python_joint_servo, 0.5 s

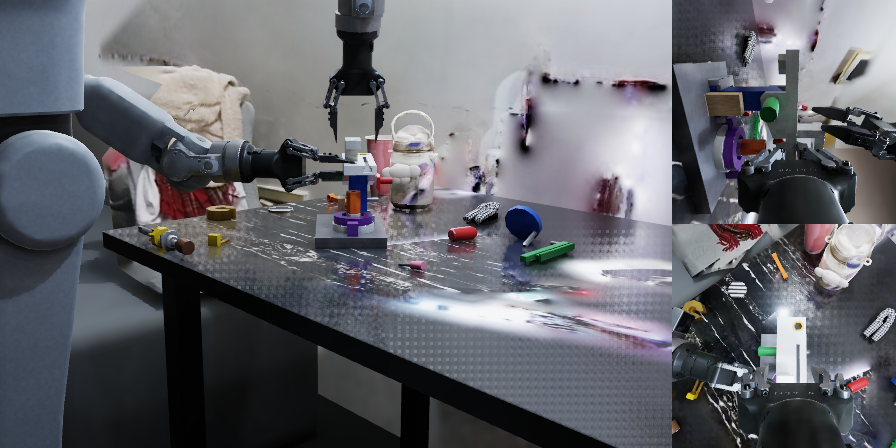R joints 50 81 -116 83 120 -35 -10, 555 -30 172, 16 21 -96, 80 -61 0, 65. L joints 34 -50 50 -83 -138 0 30, 521 -53 126, 60 -80 0, 1 0 100, 16. Camera -278 -1018 304, 61 76 -22, 78 -62 0
right.servo_j([0.875, 1.422, -2.021, 1.442, 2.098, -0.612, -0.179])
right.gripper.move(0.065)
left.servo_j([0.598, -0.865, 0.870, -1.445, -2.412, 0.008, 0.532])
left.gripper.move(0.016)

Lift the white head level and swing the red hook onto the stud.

right.servo_j([0.874, 1.421, -2.025, 1.440, 2.098, -0.617, -0.174])
right.gripper.move(0.067)
left.gripper.move(0.000)
